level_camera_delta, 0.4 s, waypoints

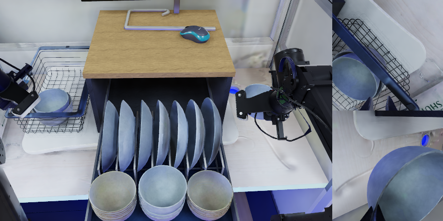R 275 547 557, 0 85 53, -1 -53 85, 3. L -388 559 588, 18 95 26, -58 32 -75, 16. Camera 741, 1 70 71, 100 -1 0

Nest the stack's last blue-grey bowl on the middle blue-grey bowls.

R445415427515473503497 L469534563503509494499
